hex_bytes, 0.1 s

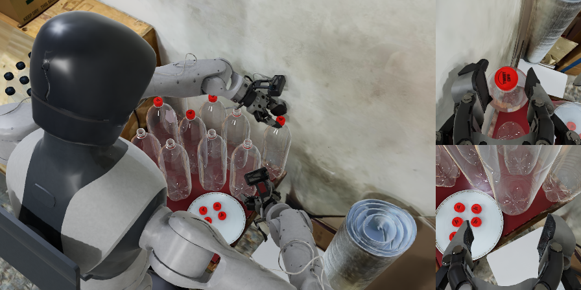R 118 1171 621, -32 57 76, 92 1 38, 86. L 198 1028 805, 82 50 -28, -32 0 -95, 43. Camera 1356, 0 82 57, 100 0 0

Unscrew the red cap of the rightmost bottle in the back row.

8758907D57ED82B804467800800800800800800A2E
